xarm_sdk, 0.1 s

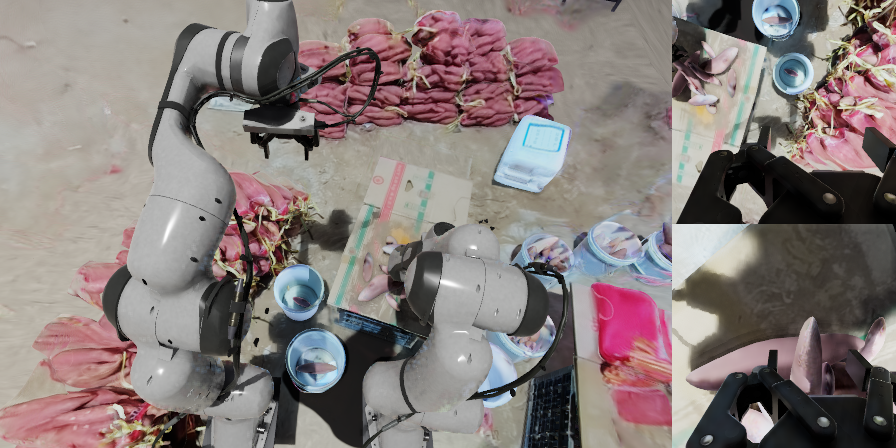R 402 -320 398, 0 0 -100, -62 78 -1, 72. L 473 99 918, -8 0 -100, 0 100 0, 89. Camera -106 -26 1547, 54 0 -84, 4 -100 2
right.set_servo_cartesian([401.8, -320.2, 398.2, -179.7, -0.1, -141.5])
right.set_gripper_position(691)
left.set_servo_cartesian([472.9, 98.7, 918.3, 180.0, -4.8, 179.9])
left.set_gripper_position(850)

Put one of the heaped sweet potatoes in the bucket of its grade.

right.set_servo_cartesian([407.8, -321.7, 389.7, -179.9, -0.4, -141.5])
right.set_gripper_position(311)
left.set_servo_cartesian([472.9, 98.7, 918.2, 180.0, -4.8, 179.9])
